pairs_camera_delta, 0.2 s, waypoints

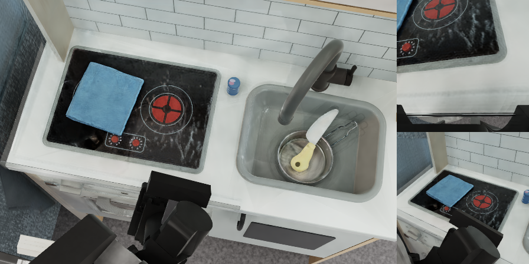R -68 144 902, -2 -46 89, 96 25 15, 47. Camera 905, 0 -33 -95

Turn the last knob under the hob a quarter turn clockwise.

position x=-7 y=-2 z=+2 rotation rx=+0.8 ry=+0.3 rz=+0.0 grip=-1
